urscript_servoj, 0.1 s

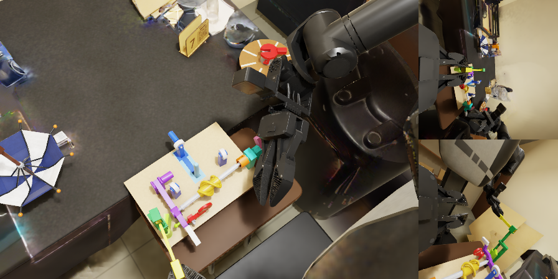R joints 98 -139 -57 -98 -87 13 64, 205 0 178, -64 75 -16, 54 28 -79, 22. L joints 84 14 1 -139 2 -23 3, 191 201 196, 94 -18 -28, -19 -98 -1, 14. Camera 134 182 787, 35 -24 -91, -58 -82 0
servoj([1.7089, -2.4234, -1.0008, -1.7031, -1.5233, 0.2256, 1.1175]) # right
rq_move(195) # right
servoj([1.4746, 0.2461, 0.0136, -2.4295, 0.0383, -0.4092, 0.0499]) # left
rq_move(217) # left

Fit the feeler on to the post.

rq_move(194) # right
servoj([1.4706, 0.3226, -0.0007, -2.4440, 0.0466, -0.3893, 0.1271]) # left
rq_move(255) # left
